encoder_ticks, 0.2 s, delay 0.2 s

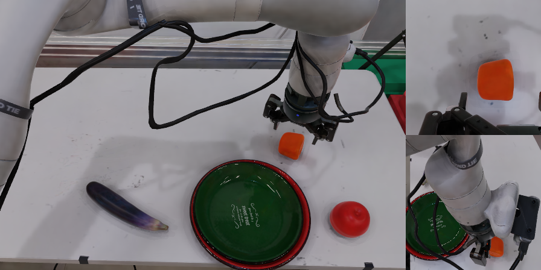R joints -142 -95 -22 -64 -68 -81 61, 624 -155 90, 26 0 -97, -1 -100 0, 85. Camera 141 -191 627, 55 31 -77, 48 -88 -1
438,968,1803,1315,1272,1121,2743,85

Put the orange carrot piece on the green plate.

406,975,1790,1315,1254,1147,2718,86
